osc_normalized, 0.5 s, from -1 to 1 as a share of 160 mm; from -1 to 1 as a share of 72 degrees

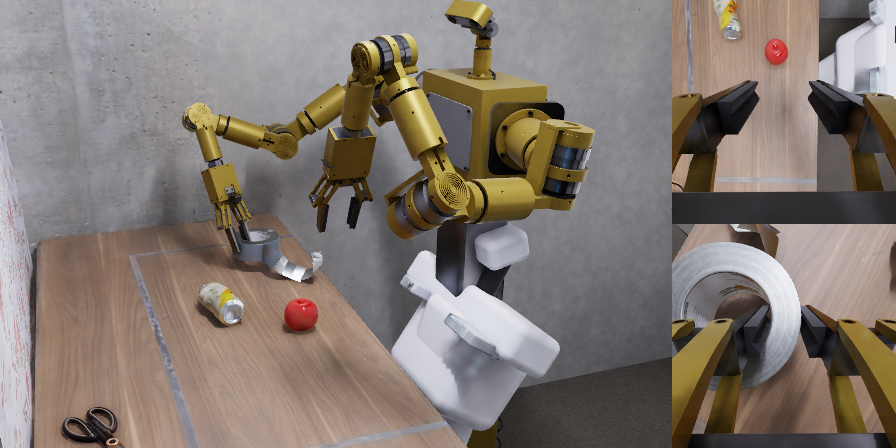R 504 -263 72, -19 37 -91, 88 48 1, 30. L 430 287 315, 1 -37 -93, -100 0 -1, 53. Camera 933 1681 856, -32 -88 -34, -94 34 0

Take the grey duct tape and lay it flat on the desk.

[0.015, -0.082, -0.143, -0.002, 0.002, 0.005, 1.00, 0.000, 0.000, 0.000, 0.000, 0.000, 0.000, -0.18]
